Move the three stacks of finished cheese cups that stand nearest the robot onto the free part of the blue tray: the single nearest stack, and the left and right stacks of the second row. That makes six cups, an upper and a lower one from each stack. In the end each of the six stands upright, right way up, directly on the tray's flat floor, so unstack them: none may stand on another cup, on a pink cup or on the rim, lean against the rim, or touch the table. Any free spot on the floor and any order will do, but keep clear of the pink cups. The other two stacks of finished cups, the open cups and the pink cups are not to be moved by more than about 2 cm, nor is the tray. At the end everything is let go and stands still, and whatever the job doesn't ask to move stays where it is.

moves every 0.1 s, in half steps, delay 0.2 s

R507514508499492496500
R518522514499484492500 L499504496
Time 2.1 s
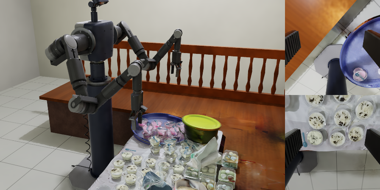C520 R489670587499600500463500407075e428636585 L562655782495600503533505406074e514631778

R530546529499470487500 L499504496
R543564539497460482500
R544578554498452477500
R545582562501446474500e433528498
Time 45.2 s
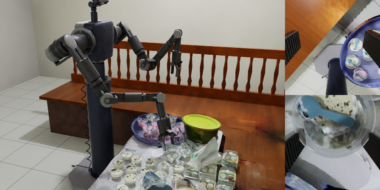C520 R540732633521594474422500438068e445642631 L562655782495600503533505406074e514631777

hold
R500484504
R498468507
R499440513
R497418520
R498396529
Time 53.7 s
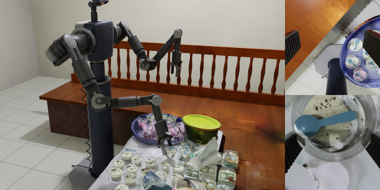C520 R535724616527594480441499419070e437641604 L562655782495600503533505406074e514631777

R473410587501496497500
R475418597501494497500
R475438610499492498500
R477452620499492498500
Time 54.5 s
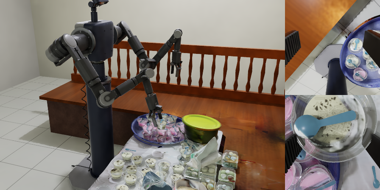C520 R523698654528594481447499415070e441642617 L562655782495600503533505406074e514631777

R428500609500452500500
R420500605500444500500
R418512593500444500500
R419522584500444500500
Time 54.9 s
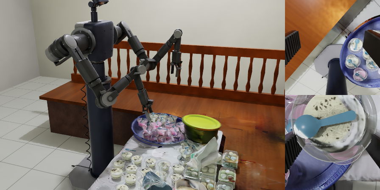C520 R510697679533594491475500403070e439645623 L562655782495600503533505406074e514631777

R436552563500458500500e480508480
R454578543500470500500e477510479
R474598516498484501500
R486606503
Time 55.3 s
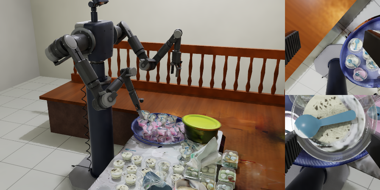C520 R496704696535594505511501401070e435647621 L562655782495600503533505406074e514631777

R490590497
R491570499
R496548500
R497532499
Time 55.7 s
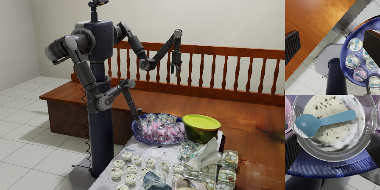C520 R494723697535594506515500401070e429650620 L562655782495600503533505406074e514631777

R497516499
R497506499
hold
hold
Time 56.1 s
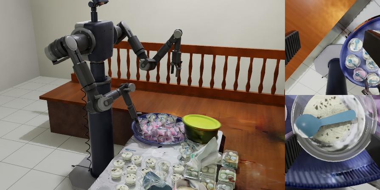C520 R494729697534594505515500401070e427651620 L562655782495600503533505406074e514631777

hold
R500502500500500500514
R500504500500500500506
R491504499500500500505
R482502498
R475500497
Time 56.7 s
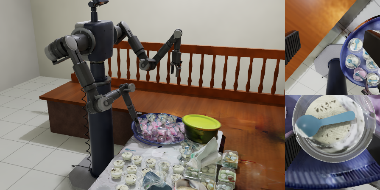C520 R493729697534594505515500401073e426651620 L562655782495600503533505406074e514631777

R473500495
R483476496
R495452498
R503424503
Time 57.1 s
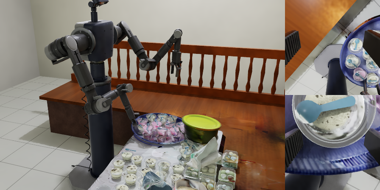C520 R488729696534594505516500401074e425652619 L562655782495600503533505406074e514631777

R505406502
R508408503e545474494
R508420503e545472496
R509442501
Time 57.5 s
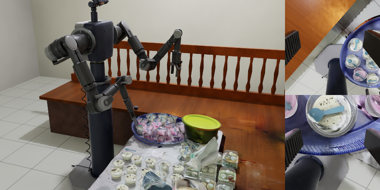C520 R487714695533594505515500401074e429650618 L562655782495600503533505406074e514631777

R505458502
R503478501
R503492503e511492496
Re509494495
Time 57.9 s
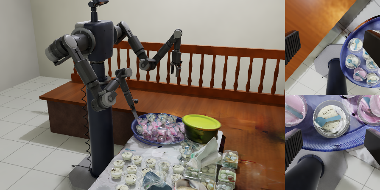C520 R488703695533594505516499401074e435646617 L562655782495600503533505406074e514631777

hold
hold
hold
hold
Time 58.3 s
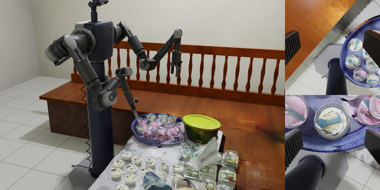C520 R488702696534594505516500401074e436645617 L562655782495600503533505406074e514631777

hold
hold
hold
hold
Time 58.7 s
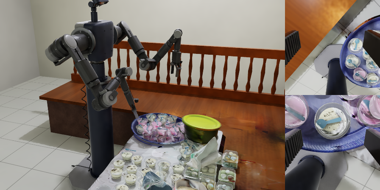C520 R488702696534594505516500401074e436645617 L562655782495600503533505406074e514631777

hold
hold
hold
hold
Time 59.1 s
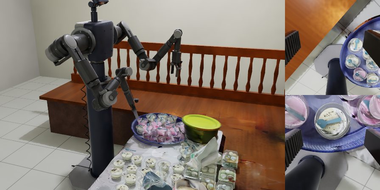C520 R488702696534594505516500401074e436645617 L562655782495600503533505406074e514631777

hold
hold
hold
hold
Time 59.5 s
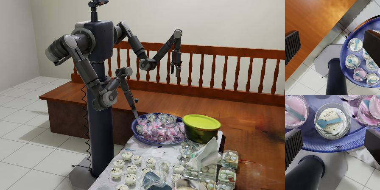C520 R488702696534594505516500401074e436645617 L562655782495600503533505406074e514631777

done
